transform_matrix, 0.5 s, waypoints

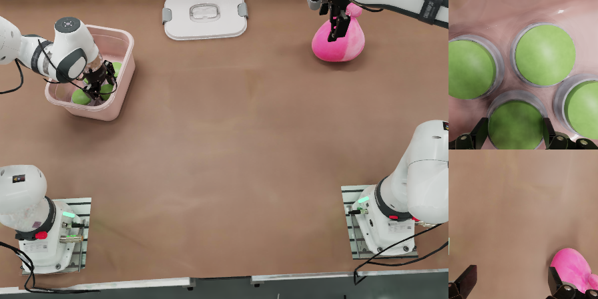R 397 -324 409, 0 0 -100, 100 10 0, 84. L 467 381 38, 0 1 -100, 87 -49 0, 66. Camera -272 -23 1195, 39 -1 -92, -5 -100 -1
right matrix: -0.098 0.995 0.003 0.397 0.995 0.098 -0.002 -0.324 -0.002 0.003 -1.000 0.409; gripper: 0.084
left matrix: 0.494 0.869 0.000 0.467 0.869 -0.494 0.006 0.381 0.005 -0.003 -1.000 0.038; gripper: 0.066

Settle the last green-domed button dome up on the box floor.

right matrix: -0.098 0.995 0.003 0.397 0.995 0.098 0.000 -0.324 -0.001 0.003 -1.000 0.410
left matrix: 0.494 0.870 -0.006 0.466 0.870 -0.494 -0.002 0.377 -0.005 -0.004 -1.000 0.036; gripper: 0.076
